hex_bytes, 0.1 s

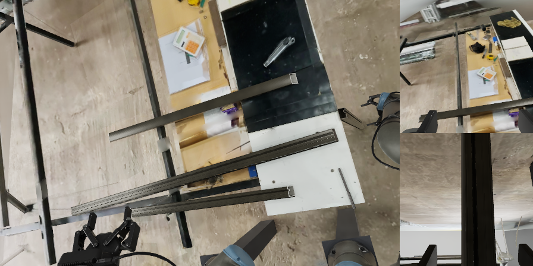R 94 1638 179, -88 42 -21, 23 0 -97, 88. L -513 615 -135, -28 56 78, 96 22 19, 88. Camera 1269, -41 91 7, 91 41 0

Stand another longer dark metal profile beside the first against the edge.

70C8027647E685D832000800800800800800800000
